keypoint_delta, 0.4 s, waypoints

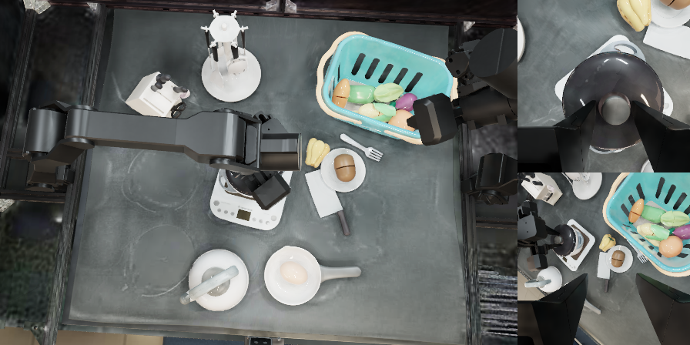R 255 613 215, -47 87 12, 84 40 37, 49. L -11 788 183, 16 98 12, 59 0 -80, 35. Camera 908, 0 98 21, 100 0 0

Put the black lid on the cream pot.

R500500500496498499504502502 L500491501529499459470499540
